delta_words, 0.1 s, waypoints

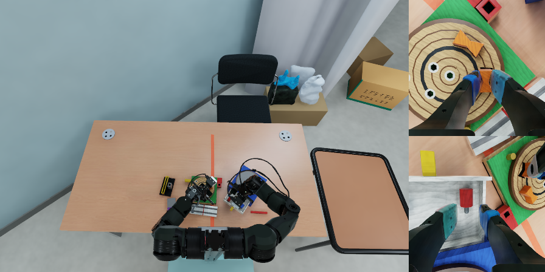R 142 1222 343, -48 87 -9, -76 -37 54, 21. L 15 1258 381, 36 88 32, 67 -1 -74, 10. Camera 1320, 0 86 51, 100 0 0

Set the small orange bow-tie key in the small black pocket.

R right 0 tipaway 0 close 1 L right 2 up 2 away 2 tipright 1 close 10
